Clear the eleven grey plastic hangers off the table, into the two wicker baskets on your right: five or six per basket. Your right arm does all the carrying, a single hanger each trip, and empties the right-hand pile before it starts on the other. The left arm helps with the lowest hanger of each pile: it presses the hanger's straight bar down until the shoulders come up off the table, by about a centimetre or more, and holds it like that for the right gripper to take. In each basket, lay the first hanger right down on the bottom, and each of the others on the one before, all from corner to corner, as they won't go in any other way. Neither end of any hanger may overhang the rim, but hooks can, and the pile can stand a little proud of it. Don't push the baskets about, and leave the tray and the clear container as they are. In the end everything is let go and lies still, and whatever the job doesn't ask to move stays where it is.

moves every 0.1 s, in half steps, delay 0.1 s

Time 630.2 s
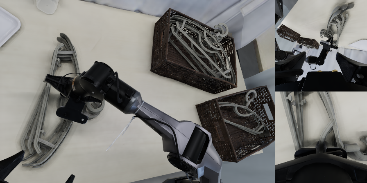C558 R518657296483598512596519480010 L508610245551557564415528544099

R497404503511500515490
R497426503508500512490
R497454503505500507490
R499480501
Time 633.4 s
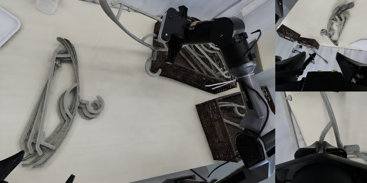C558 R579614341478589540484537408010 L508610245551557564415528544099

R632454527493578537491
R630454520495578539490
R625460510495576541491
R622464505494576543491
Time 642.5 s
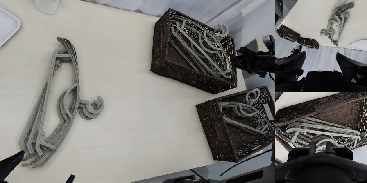C558 R661616338494590542406481527025 L508610245551557564414528544099

R371516532501422472500
R370516525504420471500
R369516522504420471500
R368516515506420473500
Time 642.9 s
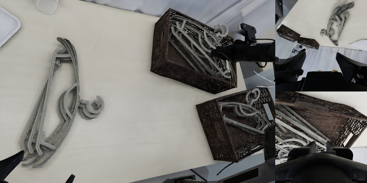C558 R639619343489592538402495483025 L508610245551557564414528544099

R368516513508420473500
R364516504508420473500
R365516500510420474500
R365516494510420474500
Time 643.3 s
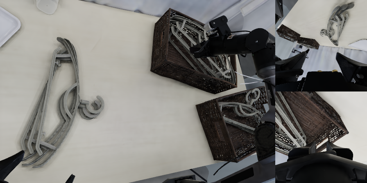C558 R616622343485593534420508441025 L508610245551557564414528544099

R368514489511420475500
R369514481513420477500
R368514476513420477500
R368514470513420479500
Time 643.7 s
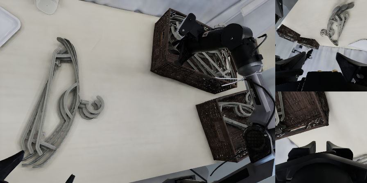C558 R594625340482594530456519412025 L508610245551557564414528544099

R369516463513420479500
R372518457515420481500
R373518450515420481500
R375518444515420481500
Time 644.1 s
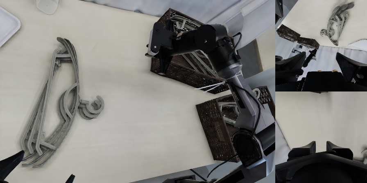C558 R572628332480595526501526404025 L508610245551557564414528544099

R376518440516420482500
R380520435516420482500
R383522430516420482500
R386524424516420482500
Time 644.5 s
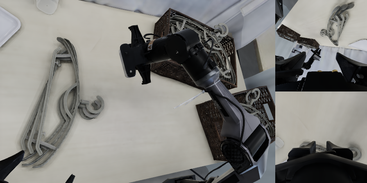C558 R552632320479595522546530416025 L508610245551557564414528544099

R387526420516418485500
R391534415515418484500
R393542412515418484500
R402558417512424484500
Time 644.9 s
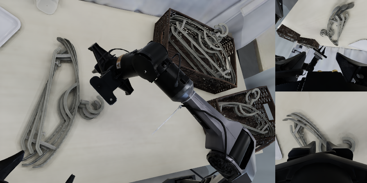C558 R534637306479596518581528448025 L508610245551557564414528544099

R408572423509430484500
R435574452506454487500
R459570479502474491500
R480542498501488496500
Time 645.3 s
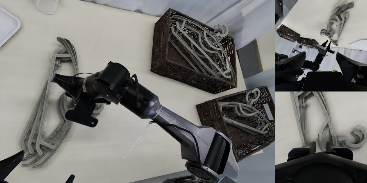C558 R521649293482597514596520480025 L508610245551557564414528544099

R490516508
R493500507
R496496504
hold
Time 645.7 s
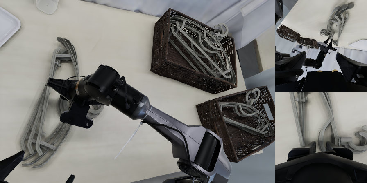C558 R519653293483598513597519483025 L508610245551557564414528544099

hold
hold
R497514506500500500500
R496526510500500497500
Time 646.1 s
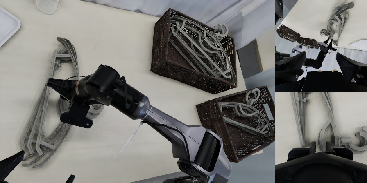C558 R519653293483598513597519484025 L508610245551557564414528544099

R495534512498500496500
R496536513497500494500
R499532510497500494500
R500526508497502494500
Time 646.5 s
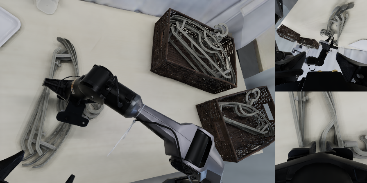C558 R517658295484598513597518484025 L508610245551557564414528544099

R503522506
R506518503
R507518501
R508518500
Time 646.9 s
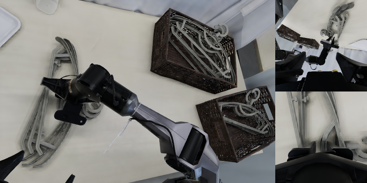C558 R517659295484598513597517484025 L508610245551557564414528544099

R508518500
R508518500
R510518501
R508518500
R508516500
R508514500
R507514498
R506512500
R506512500
R508500497
R510490495
R511492491
R514492488
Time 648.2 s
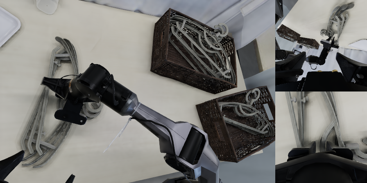C558 R517660296485598513597517484025 L508610245551557564414528544099

R509498490
R497492497
R490486502503500506500
R489488503503500506500
